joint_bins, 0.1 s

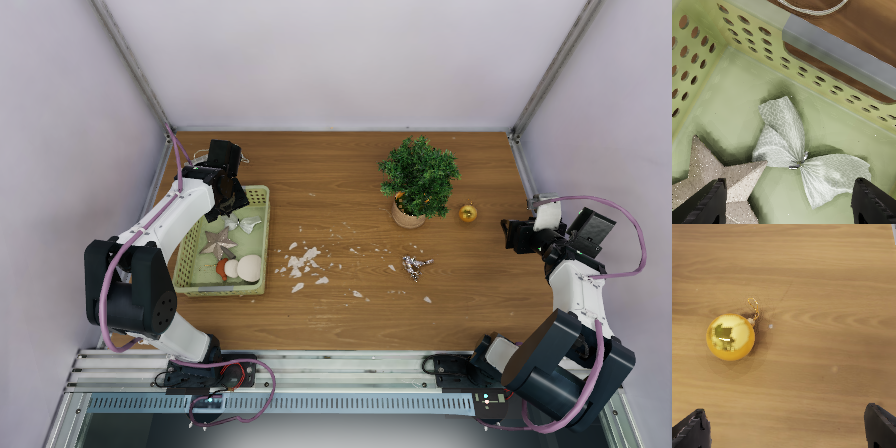R joints -36 67 38 -14 -33 -27, 309 -416 136, 81 8 -59, 9 -100 -1, 63. L joints -9 93 70 -44 -18 -36, 376 303 119, 41 26 -88, 52 -85 -1, 52. Camera -112 19 849, 51 0 -86, 0 -100 0

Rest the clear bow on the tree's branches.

128 128 128 128 128 128 184 131 132 124 137 133 135 150
